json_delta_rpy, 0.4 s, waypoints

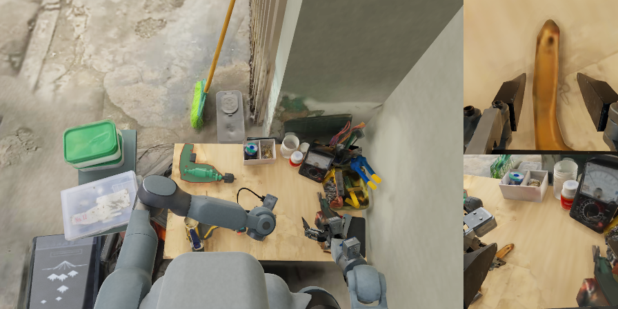R 303 -322 227, 79 24 -57, 29 -96 -1, 101. L 353 -169 14, 31 -15 -94, -45 -89 0, 49. Camera 57 -23 1326, 39 -1 -92, -1 -100 0

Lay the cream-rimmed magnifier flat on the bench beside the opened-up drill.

{"left": {"position": {"x": -15.7, "y": 36.6, "z": 89.3}, "rotation": {"roll": 0.0, "pitch": 0.6, "yaw": 1.8}}}
